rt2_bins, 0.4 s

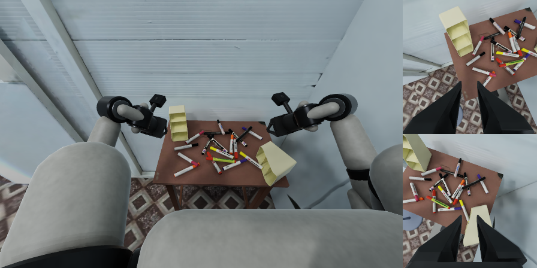R 492 -216 228, 54 20 -82, 34 -94 0, 30. L 489 215 223, 53 -20 -82, -34 -94 1, 30. Base. Camera 63 58 641, 70 0 -72, 0 -100 0

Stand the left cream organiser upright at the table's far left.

0 128 128 128 128 128 128 169 128 128 128 128 128 128 171 143 129 128
